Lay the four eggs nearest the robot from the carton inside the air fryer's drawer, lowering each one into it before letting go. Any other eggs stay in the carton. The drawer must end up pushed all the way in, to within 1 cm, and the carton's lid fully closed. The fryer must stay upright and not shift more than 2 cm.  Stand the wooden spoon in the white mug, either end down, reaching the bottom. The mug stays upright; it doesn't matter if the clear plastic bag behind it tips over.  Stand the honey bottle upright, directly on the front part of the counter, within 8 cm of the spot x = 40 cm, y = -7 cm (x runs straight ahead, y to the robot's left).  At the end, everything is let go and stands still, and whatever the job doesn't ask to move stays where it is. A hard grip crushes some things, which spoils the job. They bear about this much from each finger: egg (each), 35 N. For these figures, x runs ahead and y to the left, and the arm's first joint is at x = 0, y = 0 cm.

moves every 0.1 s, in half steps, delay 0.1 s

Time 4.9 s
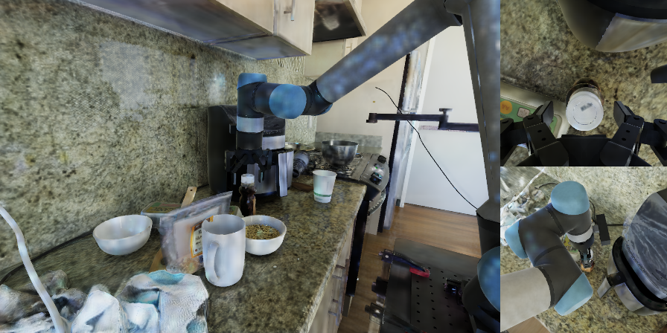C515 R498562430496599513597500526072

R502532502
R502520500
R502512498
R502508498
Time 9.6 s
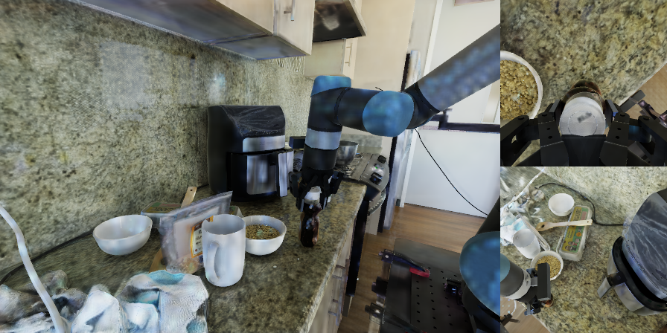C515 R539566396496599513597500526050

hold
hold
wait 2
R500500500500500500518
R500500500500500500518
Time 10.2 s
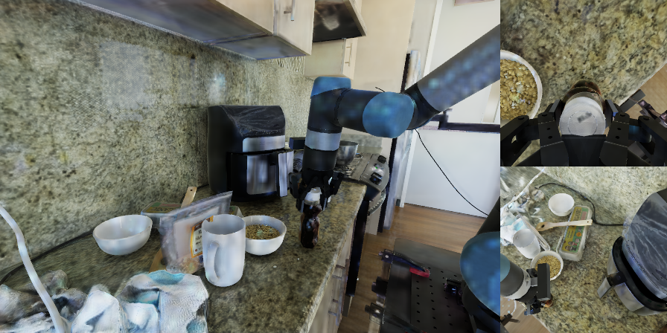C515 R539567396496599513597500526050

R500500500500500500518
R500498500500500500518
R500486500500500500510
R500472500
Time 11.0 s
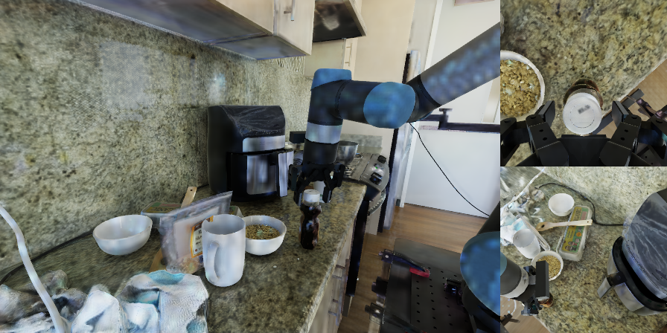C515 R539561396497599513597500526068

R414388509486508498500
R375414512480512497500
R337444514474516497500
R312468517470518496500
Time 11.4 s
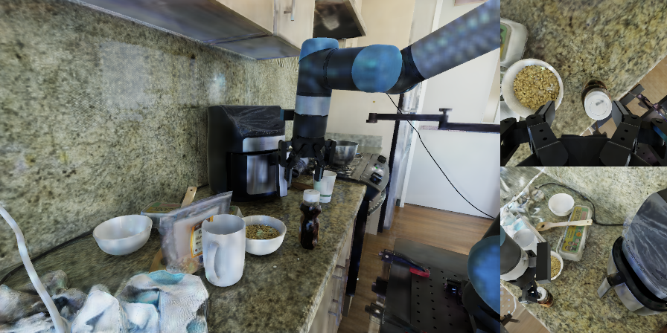C515 R531548397498600508597500523068

R298490517466520497500
R292504518466520497500
R290520518464520497500
R290532516464520495500
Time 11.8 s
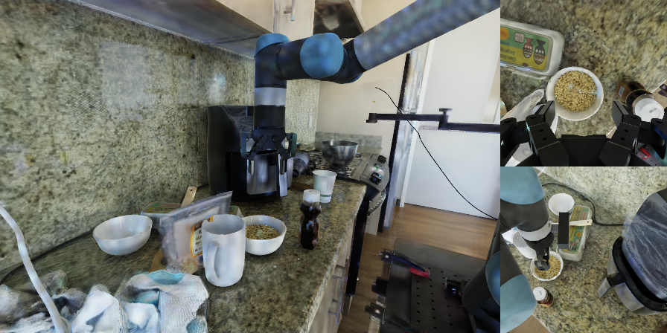C515 R508545399499600495599502515068

R292546516464520495500
R294556517466520495500
R298564517466520495500
R300570516466518495500
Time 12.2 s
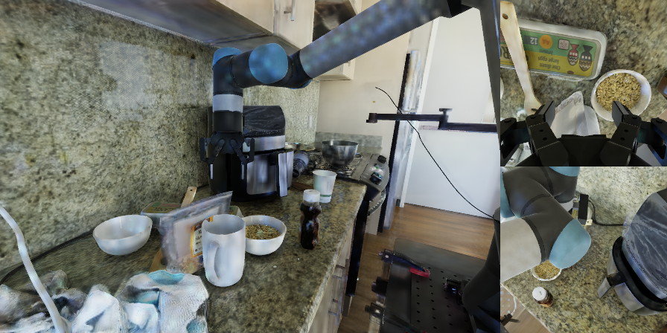C515 R483550402500598481600502507068

R329576513472516496500
R355580511476514497500
R400574507484510498500
R439566504488506498500
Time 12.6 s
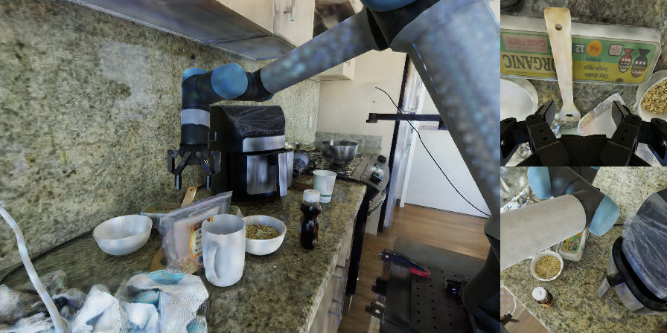C515 R461559403499595469600500499068

R466548501494504499500
R484530502
R492516501
R494508501
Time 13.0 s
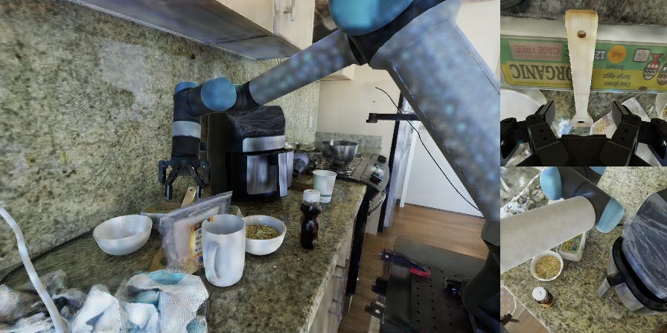C515 R456565404499594466600500497068

R496504501
hold
hold
hold
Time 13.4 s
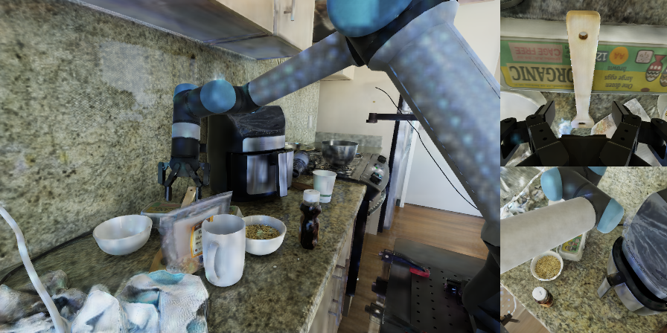C515 R455566404499594466600500497068

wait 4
R502508488500500500478
R501518478500500500478
R500538456500500500478
R500554437
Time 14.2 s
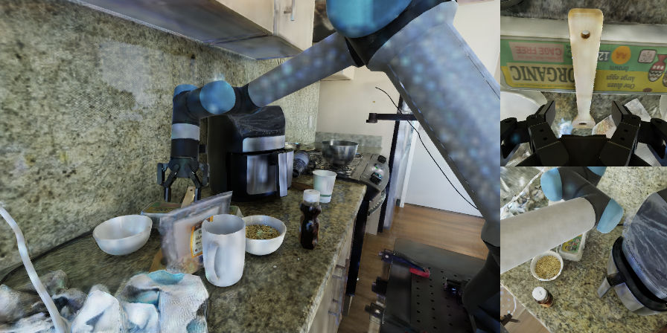C515 R455567403499594466600500497060

R501564436500500500494
R500570439
R500562454
R501558464
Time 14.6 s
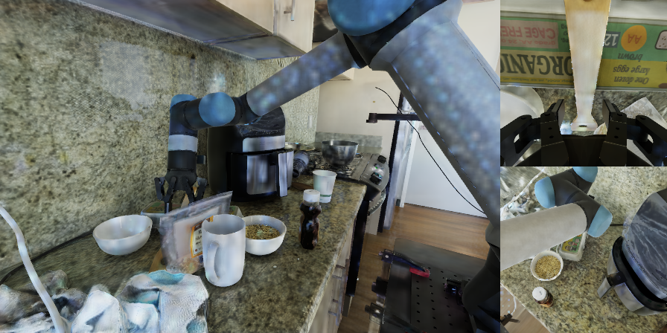C515 R455574396499594466600500497046

R503542476
R504530484
R503518490
R503510494
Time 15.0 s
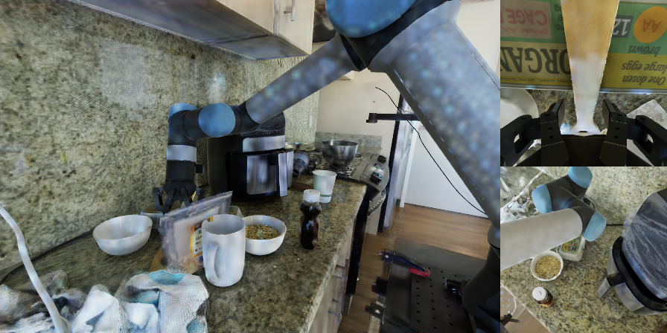C515 R455579393499594466600500497046

R503508496
R504506497
R504504497
R502502498
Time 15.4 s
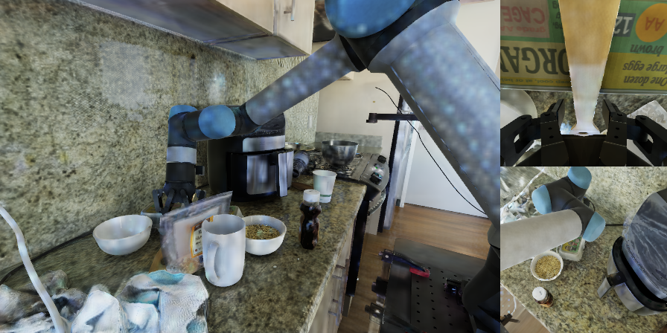C515 R455580393499594466600500497046

R502502498
hold
hold
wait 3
R498498502500500500460
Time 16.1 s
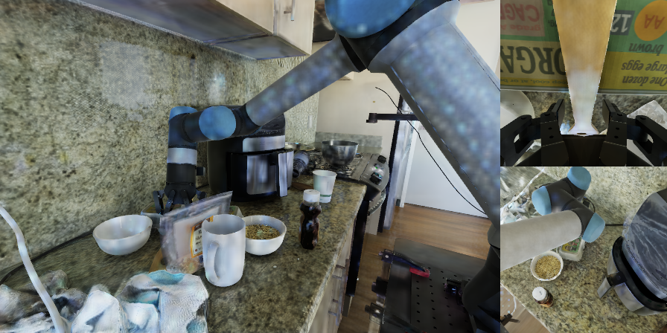C515 R455581392499594466600500497046

R500498502500500500460
R500498502500500500460
hold
R500498500500500500470
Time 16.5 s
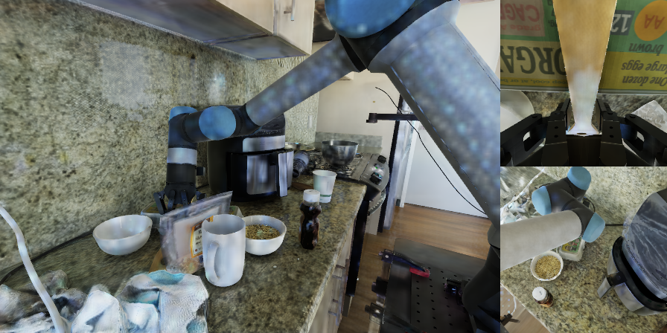C515 R455581392499594466600500497026

R500498500500500500479
R500498500500500500479
R500498502500500500479
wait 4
R500486500
R500474500
R500440500
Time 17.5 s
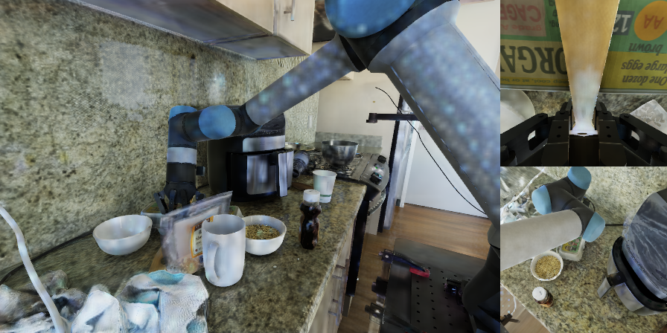C515 R455580392499594466600500497021

R500410500504498503490
R507372495519490509490
R513344490537482513490
R521320483556472520490
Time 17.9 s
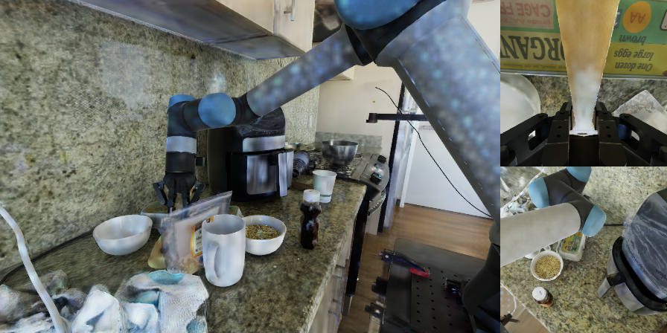C515 R455571392499595468600500498021

R527306477573466524490
R534296472583460527490
R536292471591458530490
R543296465593456531490
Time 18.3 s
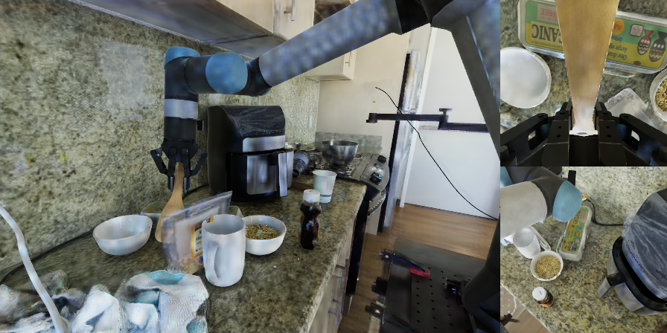C515 R458549390493600494599508513021

R548302460592456533490
R560324447591456530490
R571342437589458530490
R592378415585460530490
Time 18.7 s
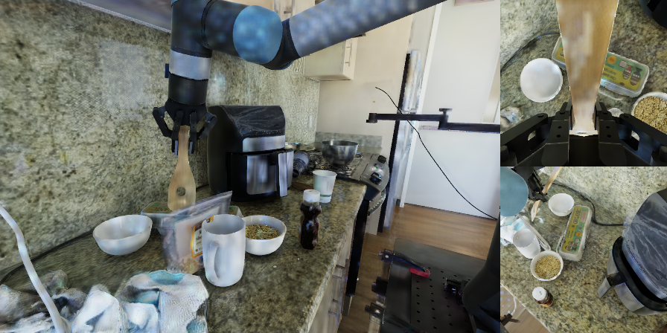C515 R463526386478593529593511535021

R610408400581462527490
R624444388575464526490
R631470382569468523490
R610512402554474519490
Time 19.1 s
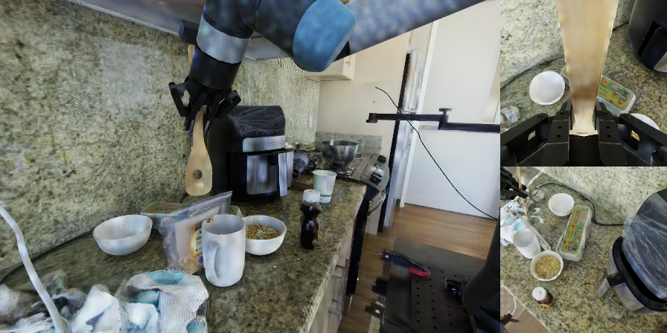C515 R475514375461575553585506553021

R587544425541482514490
R559558451525488509490
R536560471514494504490
R520544485508496503490
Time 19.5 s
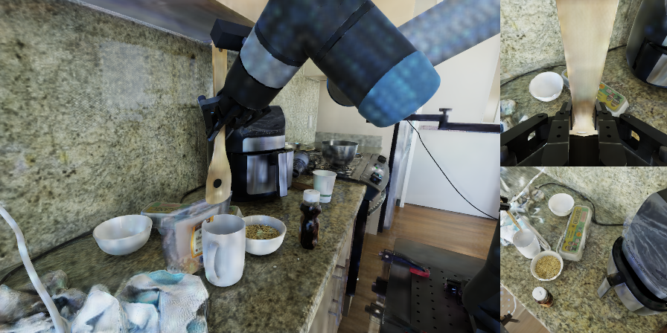C515 R485517366452562562579501561021

R511530491
R507518495
R504512497
R502508498
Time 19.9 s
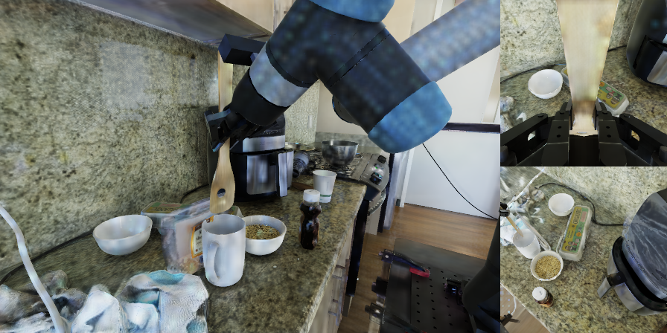C515 R487521364450560563579500562021

R502506498
R500504498
hold
hold
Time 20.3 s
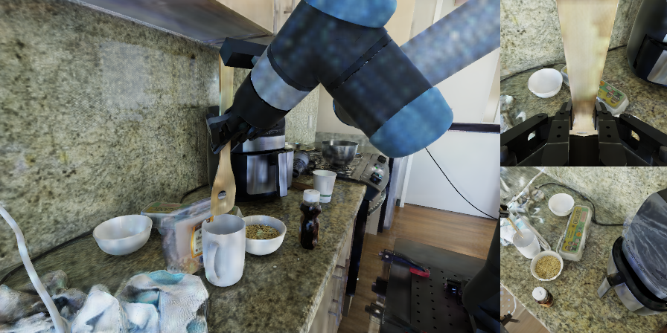C515 R487522364450560563578500562021

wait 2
R500514500
R500528500502502502490
R502564498505502505490
R504594497509502507490
R507624493515500512490
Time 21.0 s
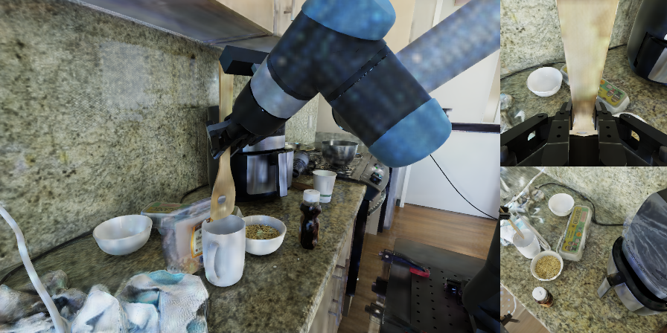C515 R487526364450559564579500562021

R510642489518500515490
R512640487520500515490
R514632488520500515490
R513608490517500512490
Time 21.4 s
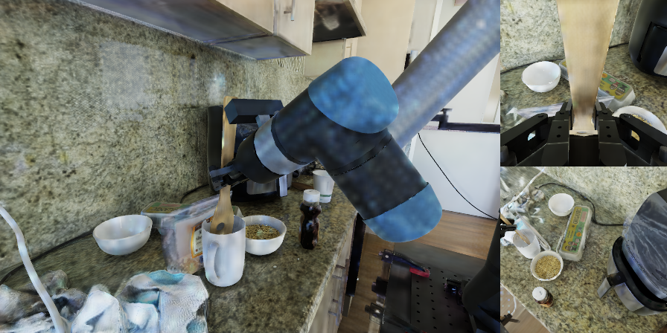C515 R488541363447551568579500562021

R511584491513500512490
R509556495509500507490
R504534497505500505490
R502518498
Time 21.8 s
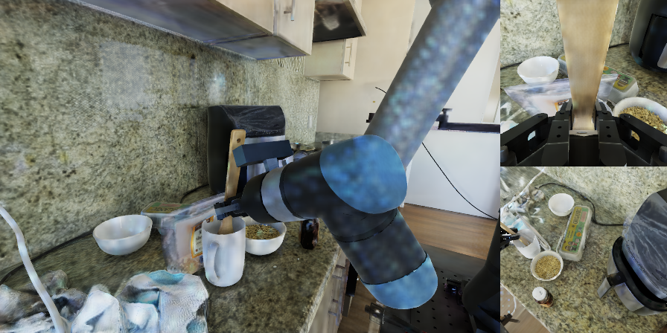C515 R489552362445545570579500562021

R502508500
R500504500
hold
hold
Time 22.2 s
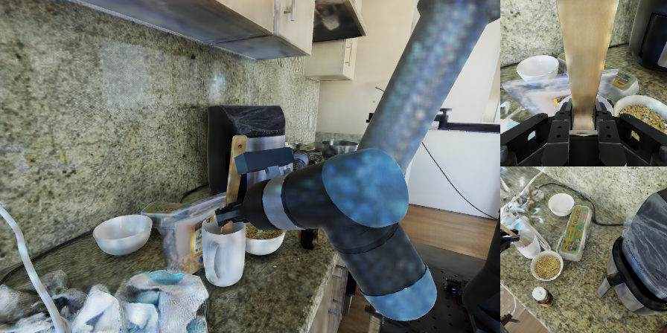C515 R489554362445544571579500562021

hold
hold
hold
R500500500500500500539
R500500500500500500539
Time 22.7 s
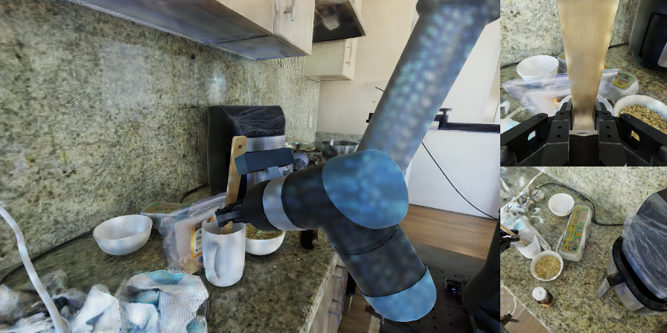C515 R489554362445544571579500562021

R500498500500500500539
R500498500500500500539
R510492489500500500528
R517486478500500500512
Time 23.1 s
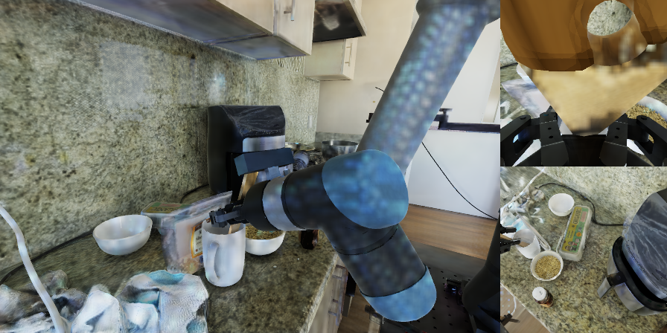C515 R489554362445544571579500562054

R536470454
R553456433
R576438403
R595424382
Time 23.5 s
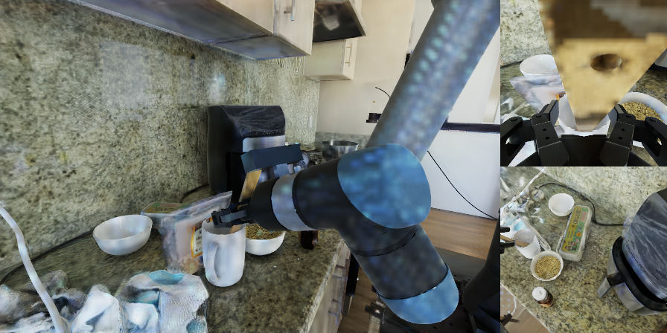C515 R494551356445544571579500562060

R609418381
R620414389
R634424449
R646434508
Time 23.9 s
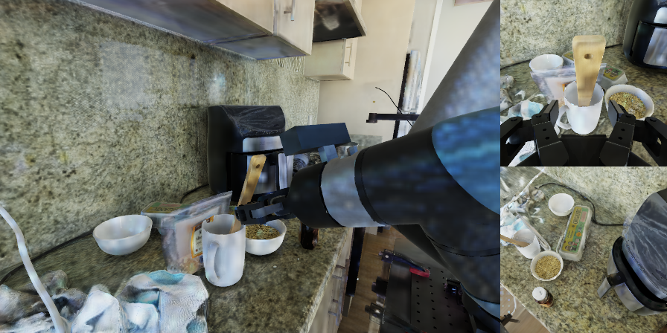C515 R505542343445544571579500562060

R640448569496500499500
R628460614492502497500
R601472649487504492500
R578482672482504487500
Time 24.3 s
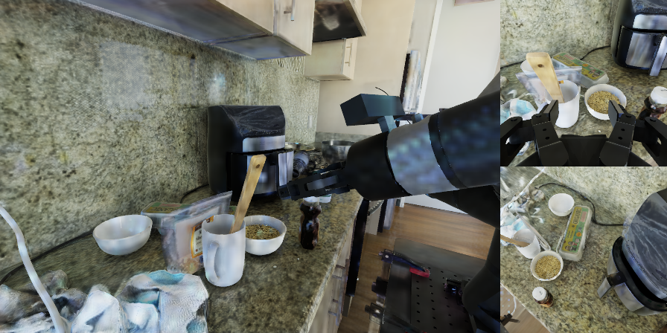C515 R521535349445545570579500561060

R551488689476506485500
R532494700472506482500
R518496708470506480500
R512496713468508480500
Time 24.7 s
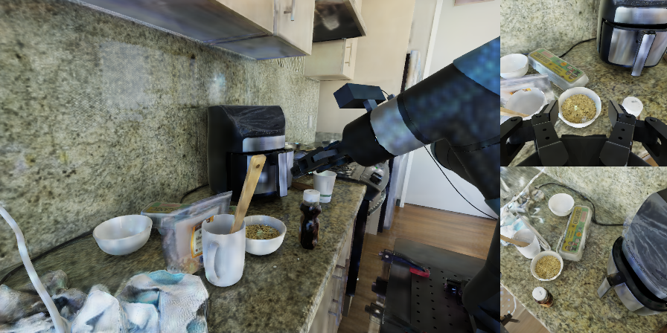C515 R528534371450555567580500560060

R507494717468508480500
R507494719468508480500
R507494721468508480500
R504496723466508479500
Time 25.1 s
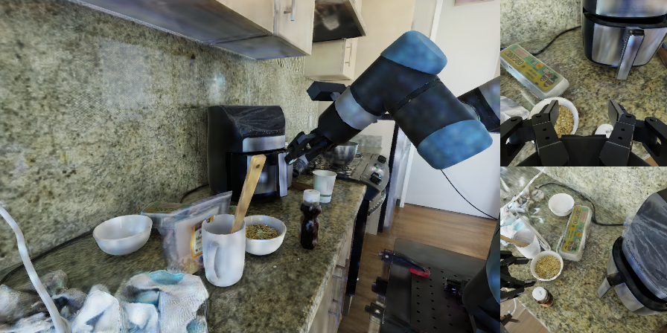C515 R528534396458568560582500557060

R505496721466508479500
R505498719466508479500
R504498698470508482500
R504498680474506484500
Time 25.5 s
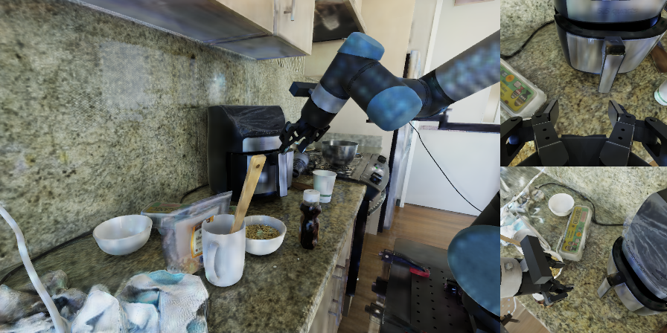C515 R528534422467579551584500554060

R503498642480506487500
R502498607485504490500
R501498571489502494500
R500498542494502497500
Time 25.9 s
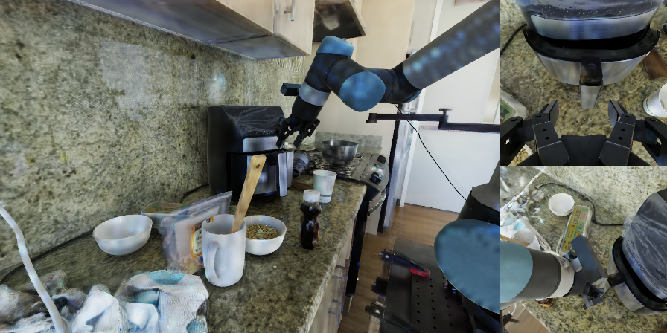C515 R529534440473585544585500552060

R501498524
R500498512
R501500506
R501500504
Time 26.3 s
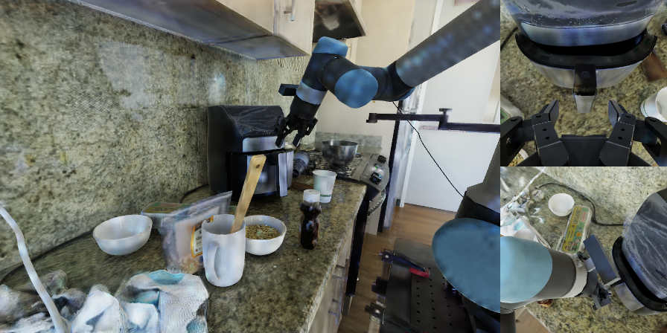C515 R529534444474587543586500552060

hold
hold
hold
hold
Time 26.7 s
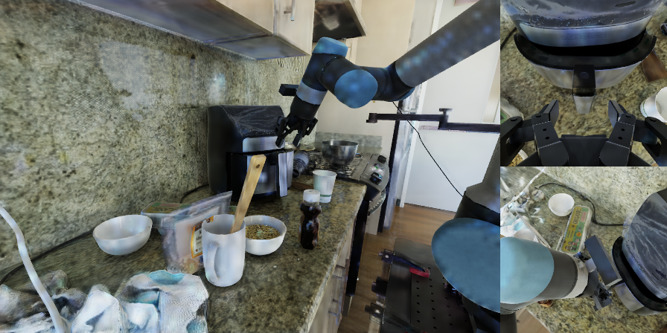C515 R529534445474587543586500552060

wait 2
R495510505
R492522511
R485546524
R479568536
R477580539
R475584539500498500500
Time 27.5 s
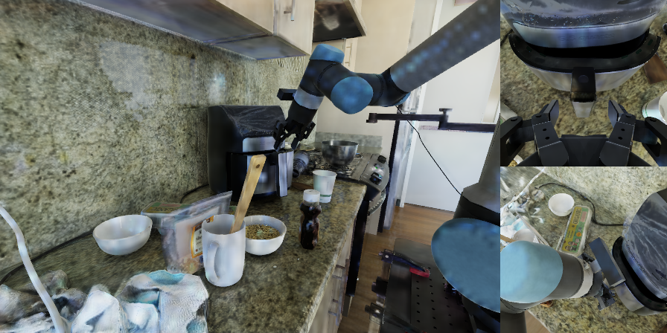C515 R528538447474586543586500552060

R477576533
R482564526
R488546517
R491530509
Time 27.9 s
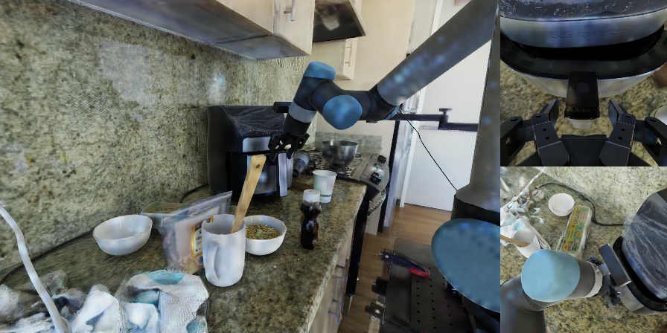C515 R525548452474586543585500552060

R494518503
R496510499
R496506497
R498504498
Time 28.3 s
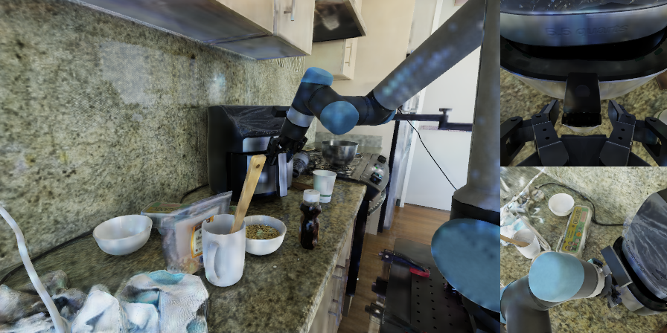C515 R524549453474586543585500552060

hold
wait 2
R500500498498500498460
R500500498498500498460
R500500498498500498460
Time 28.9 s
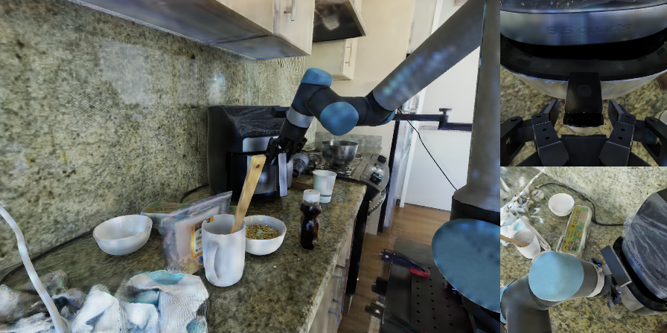C515 R524550453474587543585500552059

R500498500500500500461
R500498502500500500476
R500496502500500500485
R500496502500500500485
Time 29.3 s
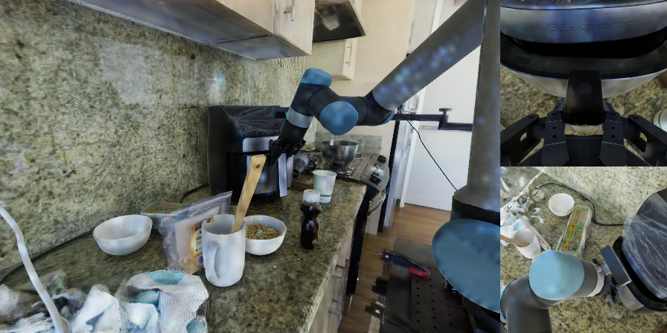C515 R524550452474587542585500552035

R500496502500500500485
hold
hold
hold
